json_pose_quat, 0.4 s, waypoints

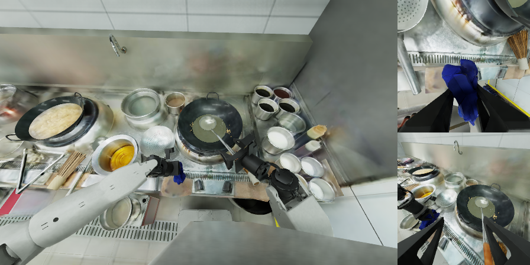R 382 -58 394, 74 55 -37, 60 -80 0, 78. L 355 180 160, 18 -29 -94, 0 -95 30, 38. Base. Camera 160 61 846, 54 0 -84, 0 -100 0
{"right": {"position": [0.382, -0.058, 0.394], "rotation": [0.176, -0.786, -0.261, -0.532], "gripper": 0.078}, "left": {"position": [0.355, 0.180, 0.160], "rotation": [0.150, 0.985, 0.015, 0.088], "gripper": 0.038}, "base": [0.000, 0.000, 0.000]}

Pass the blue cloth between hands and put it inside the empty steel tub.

{"right": {"rotation": [0.175, -0.786, -0.259, -0.534]}, "left": {"position": [0.386, 0.152, 0.233], "rotation": [0.260, 0.954, 0.082, 0.129], "gripper": 0.035}, "base": [-0.001, 0.000, -0.001]}
